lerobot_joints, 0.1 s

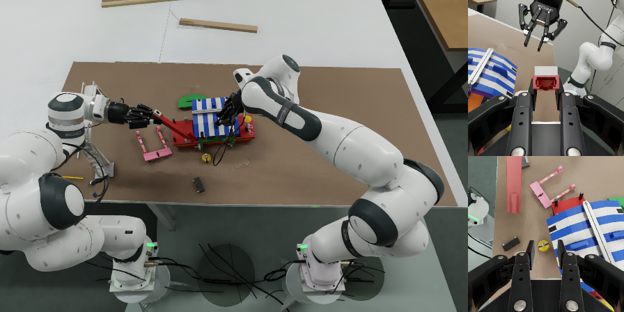R joints 21 -12 12 -123 43 126 -69, 402 34 274, -1 61 -79, 99 -11 -10, 34. L joints -2 -19 18 -142 -65 82 101, 376 246 303, -6 -99 -16, -91 -1 40, 26. Camera -189 -7 1126, 46 -1 -89, 0 -100 2
{"right_j1.pos": 21.3, "right_j2.pos": -11.6, "right_j3.pos": 12.3, "right_j4.pos": -123.5, "right_j5.pos": 43.1, "right_j6.pos": 126.4, "right_j7.pos": -68.9, "right_grip.pos": 39, "left_j1.pos": -2.5, "left_j2.pos": -19.4, "left_j3.pos": 17.8, "left_j4.pos": -141.9, "left_j5.pos": -65.2, "left_j6.pos": 81.5, "left_j7.pos": 101.2, "left_grip.pos": 29}

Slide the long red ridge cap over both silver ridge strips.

{"right_j1.pos": 21.3, "right_j2.pos": -11.6, "right_j3.pos": 12.3, "right_j4.pos": -123.5, "right_j5.pos": 43.1, "right_j6.pos": 126.1, "right_j7.pos": -68.9, "right_grip.pos": 38, "left_j1.pos": -5.8, "left_j2.pos": -14.8, "left_j3.pos": 15.9, "left_j4.pos": -138.4, "left_j5.pos": -70.2, "left_j6.pos": 82.6, "left_j7.pos": 108.4, "left_grip.pos": 0}
